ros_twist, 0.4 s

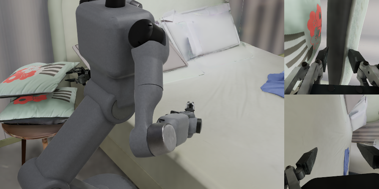R 327 -84 164, 66 63 -41, 30 28 91, 87. L 18 631 174, -72 67 -17, -13 12 98, 39. Camera -640 -1130 999, 49 74 -46, 83 -56 0

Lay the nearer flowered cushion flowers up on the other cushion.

right_twist: {linear: {x: 0.000, y: 0.000, z: 0.000}, angular: {x: 0.00, y: 0.00, z: 0.00}}
right_gripper: {position: 0.088}
left_twist: {linear: {x: 0.006, y: -0.006, z: -0.074}, angular: {x: 0.02, y: 0.01, z: 0.02}}
left_gripper: {position: 0.000}
